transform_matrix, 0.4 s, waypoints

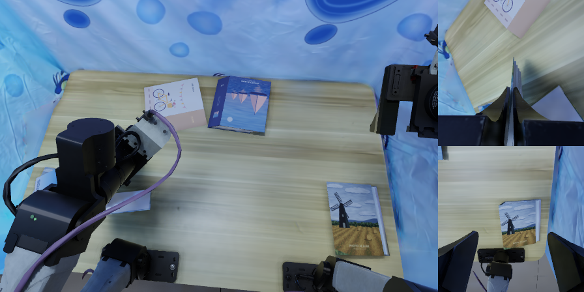R 270 -280 308, 47 -2 -88, -3 -100 1, 87. L 233 228 212, 74 -2 -67, -47 -72 -50, 4. Camera 53 0 723, 36 7 -93, 8 -100 -4
right matrix: 0.884 -0.027 0.466 0.270 -0.019 -1.000 -0.021 -0.280 0.466 0.009 -0.885 0.308; gripper: 0.087
left matrix: 0.480 -0.472 0.739 0.233 -0.689 -0.725 -0.015 0.228 0.543 -0.502 -0.673 0.212; gripper: 0.004

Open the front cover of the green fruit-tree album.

right matrix: 0.884 -0.027 0.466 0.270 -0.019 -1.000 -0.021 -0.280 0.467 0.009 -0.884 0.308
left matrix: 0.548 -0.559 0.622 0.281 -0.593 -0.784 -0.183 0.264 0.590 -0.268 -0.761 0.219; gripper: 0.000
